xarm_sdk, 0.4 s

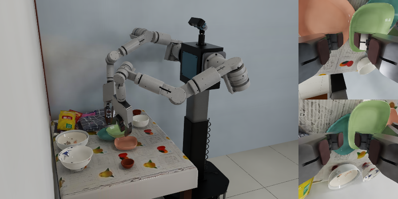R 644 -25 80, 12 44 -89, -30 87 39, 41. L 588 121 74, -15 -37 -92, 30 -90 32, 39. Camera 993 1673 881, -32 -88 -34, -94 35 0
right.set_servo_cartesian([644.2, -24.6, 80.1, 156.3, 14.1, -166.8])
right.set_gripper_position(341)
left.set_servo_cartesian([587.5, 120.6, 74.2, 161.0, 14.0, 13.4])
left.set_gripper_position(327)

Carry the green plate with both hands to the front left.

right.set_servo_cartesian([642.1, -17.7, 62.3, 156.2, 14.0, -167.0])
right.set_gripper_position(288)
left.set_servo_cartesian([589.7, 113.4, 60.3, 160.8, 13.8, 13.0])
left.set_gripper_position(292)
